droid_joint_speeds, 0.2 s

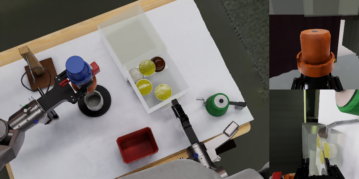R joints -40 17 -21 -89 105 -24 38, 279 -205 80, 99 2 -14, -14 -3 -99, 35. L joints -30 41 62 -73 128 27 45, 427 27 231, 26 -96 0, 96 26 0, 48. Camera 97 9 1214, 24 -10 -97, -39 -92 0

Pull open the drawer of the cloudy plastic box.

[-0.02, 0.01, 0.00, -0.02, 0.00, 0.00, 0.01, 0.48, 0.00, 0.00, 0.00, 0.00, 0.00, 0.00, 0.00, 0.52]
